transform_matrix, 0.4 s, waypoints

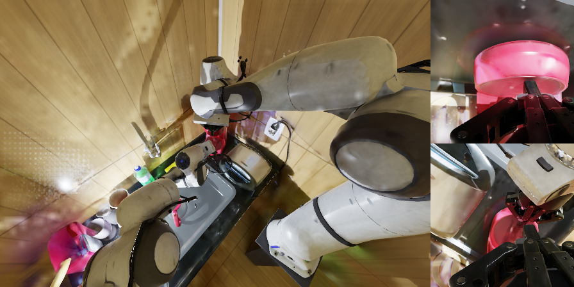R 512 -350 349, -2 3 -100, 79 61 0, 1. L 563 -378 156, 26 -70 -66, 94 35 0, 0. Camera 150 0 921, 43 -43 -79, -71 -70 0
right matrix: -0.611 0.791 -0.023 0.512 0.791 0.612 0.032 -0.350 0.039 0.001 -0.999 0.349; gripper: 0.001
left matrix: -0.236 0.935 0.263 0.563 0.617 0.353 -0.703 -0.378 -0.750 -0.004 -0.661 0.156; gripper: 0.000

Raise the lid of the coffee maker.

right matrix: -0.615 0.788 -0.026 0.523 0.787 0.616 0.032 -0.362 0.041 -0.001 -0.999 0.348; gripper: 0.000
left matrix: -0.238 0.935 0.263 0.559 0.621 0.355 -0.699 -0.374 -0.747 -0.003 -0.665 0.127
